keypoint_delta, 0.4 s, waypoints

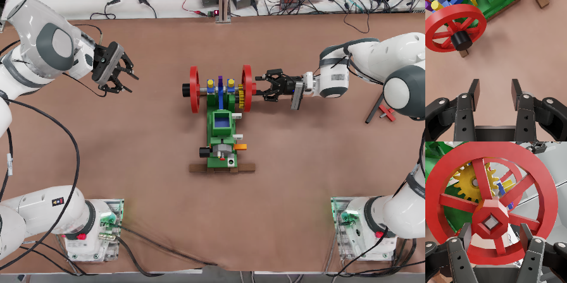R 152 912 556, -100 0 2, 1 -89 46, 63. L -295 742 467, 42 91 0, -46 21 -86, 43. Camera 1042, -3 94 33, 100 3 0

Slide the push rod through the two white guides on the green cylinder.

R599476486506501478498498444 L500500500502499504498501496
